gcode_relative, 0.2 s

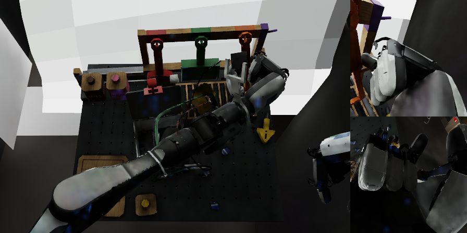R 273 -322 166, -84 54 -4, -48 -72 49, 31, tips 51 107 74, 54 52 79, 28 80 14, 41 79 -2, 54 79 -14. L 612 -186 158, 80 2 -60, 14 -98 15, 16, tips 39 -94 72, 39 -51 74, 23 -73 15, 37 -72 0, 53 -72 -12. Camera 147 -12 851, 43 0 -90, -4 -100 -2

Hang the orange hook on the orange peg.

T1 G91 G1 X0.0 Y0.0 Z0.0 A0.0 B0.0 C0.0 S29.6
T2 G91 G1 X0.1 Y-0.8 Z1.2 A-0.4 B0.2 C0.1 S27.1
